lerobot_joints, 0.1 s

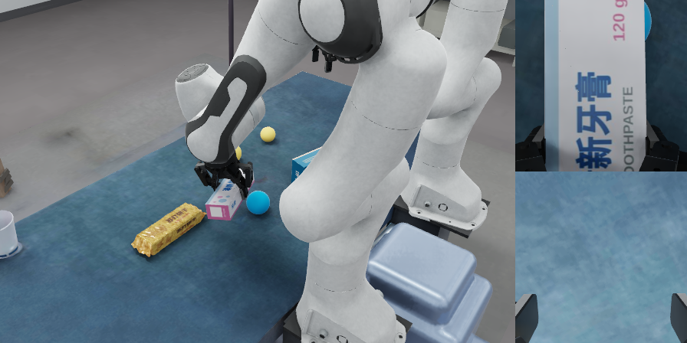R joints -17 -1 -4 -132 0 132 54, 475 -434 203, 0 0 -100, -86 50 0, 85. L joints -14 -16 7 -163 -17 142 28, 331 177 123, -10 -20 -98, -91 -38 17, 50. Camera -287 849 836, 51 -63 -58, -78 -62 0
{"right_j1.pos": -17.3, "right_j2.pos": -0.6, "right_j3.pos": -3.9, "right_j4.pos": -132.3, "right_j5.pos": -0.1, "right_j6.pos": 131.6, "right_j7.pos": 54.4, "right_grip.pos": 100, "left_j1.pos": -13.7, "left_j2.pos": -15.8, "left_j3.pos": 6.8, "left_j4.pos": -163.1, "left_j5.pos": -16.6, "left_j6.pos": 142.0, "left_j7.pos": 27.8, "left_grip.pos": 59}

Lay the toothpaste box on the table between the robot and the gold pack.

{"right_j1.pos": -17.3, "right_j2.pos": -0.6, "right_j3.pos": -3.9, "right_j4.pos": -132.3, "right_j5.pos": -0.1, "right_j6.pos": 131.6, "right_j7.pos": 54.4, "right_grip.pos": 100, "left_j1.pos": -10.5, "left_j2.pos": -18.9, "left_j3.pos": 18.3, "left_j4.pos": -166.8, "left_j5.pos": -14.8, "left_j6.pos": 144.6, "left_j7.pos": 57.1, "left_grip.pos": 12}
